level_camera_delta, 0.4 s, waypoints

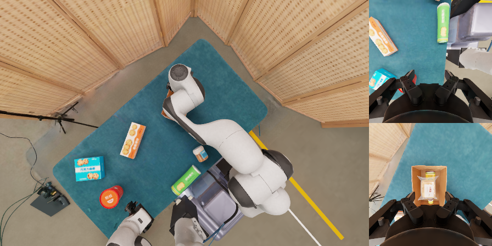R -23 969 217, -1 100 0, 96 1 -28, 85. L -211 893 -395, 3 100 -2, 67 -3 -74, 85. Camera 1191, 0 100 5, 100 0 0

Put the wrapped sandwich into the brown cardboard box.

R498502507500501498500
